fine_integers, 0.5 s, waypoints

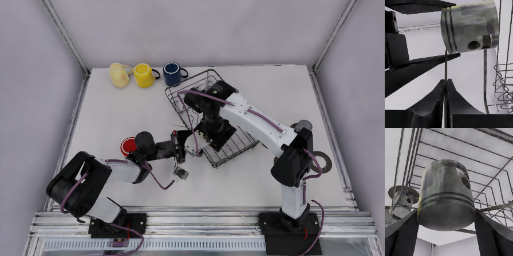R 268 -60 192, 0 -1 -100, 63 78 -1, 59. L 263 17 197, 19 -98 0, 13 3 -99, 2. Camera -156 7 954, 51 3 -86, 0 -100 -3
26803,-6027,19180,10475,29584,-119,5922,26314,1733,19713,-559,20750,-20401,158

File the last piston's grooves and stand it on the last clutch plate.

27744,-6682,19108,9494,29907,-111,1841,26904,2247,19434,-781,20775,-20229,0
